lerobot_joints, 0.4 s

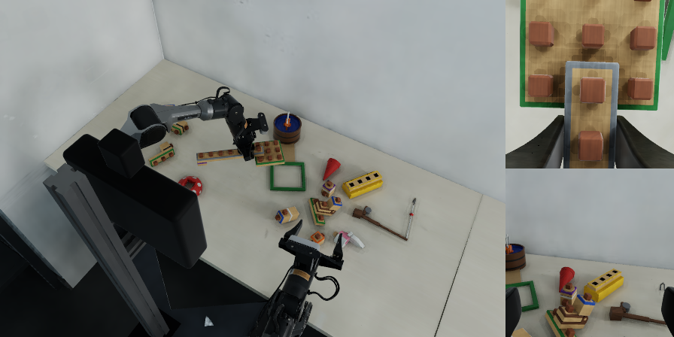R joints 8 1 0 -3 5 0, 186 -273 226, 99 12 -5, 13 -99 5, 98. L joints -26 117 -91 -7 57 26, 399 78 108, 16 -18 -97, -76 -65 0, 31. Camera -346 -411 1176, 51 33 -79, 53 -85 -1
{"right_j1.pos": 7.6, "right_j2.pos": 1.4, "right_j3.pos": 0.0, "right_j4.pos": -2.6, "right_j5.pos": 5.2, "right_j6.pos": -0.4, "right_grip.pos": 100, "left_j1.pos": -25.6, "left_j2.pos": 116.7, "left_j3.pos": -91.4, "left_j4.pos": -6.8, "left_j5.pos": 56.6, "left_j6.pos": 26.1, "left_grip.pos": 32}

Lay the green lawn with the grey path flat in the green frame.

{"right_j1.pos": 7.6, "right_j2.pos": 1.4, "right_j3.pos": 0.0, "right_j4.pos": -2.6, "right_j5.pos": 5.2, "right_j6.pos": -0.4, "right_grip.pos": 100, "left_j1.pos": -30.3, "left_j2.pos": 126.0, "left_j3.pos": -100.5, "left_j4.pos": -7.9, "left_j5.pos": 56.4, "left_j6.pos": 30.4, "left_grip.pos": 0}
